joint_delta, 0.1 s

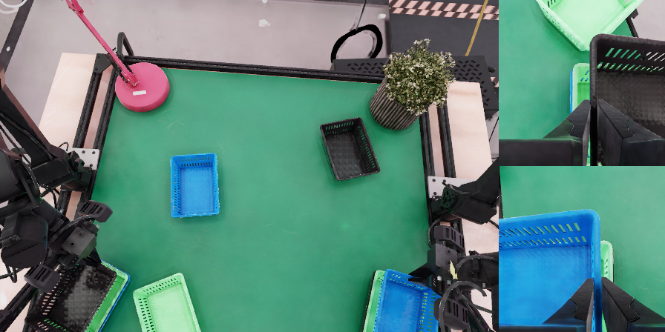R joints 73 63 48 -59 28 84, -179 -316 140, -9 53 -84, 95 -20 -23, 5. L joints -59 54 40 -44 -7 -39, -199 321 140, -38 -39 -84, -90 36 24, 5. Camera -235 12 878, 34 2 -94, 8 -100 1

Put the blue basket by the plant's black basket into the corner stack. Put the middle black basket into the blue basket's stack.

R507502483513503512495 L497503481521498497495
